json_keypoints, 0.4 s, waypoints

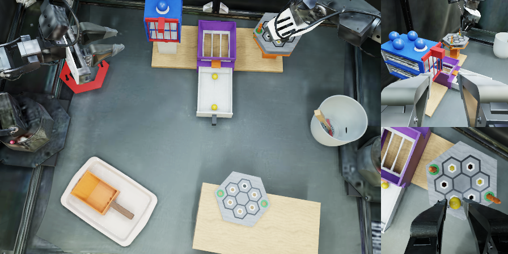R 279 -170 155, 29 18 -94, 51 -86 0, 17. L 151 214 270, 49 -83 -27, -86 -51 0, 29. Camera -225 24 916, 29 2 -96, 10 -99 1
{"right": {"points": [243.5, -191.2, 267.3, 269.3, -154.1, 154.5, 288.3, -185.9, 154.5]}, "left": {"points": [92.6, 313.3, 302.5, 129.7, 201.1, 270.1, 172.3, 226.1, 270.0]}}

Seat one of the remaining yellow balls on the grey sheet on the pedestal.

{"right": {"points": [243.9, -191.0, 264.2, 271.2, -156.5, 151.5, 287.1, -183.2, 151.5]}, "left": {"points": [92.7, 313.3, 302.6, 129.6, 201.0, 270.2, 172.6, 226.2, 270.2]}}
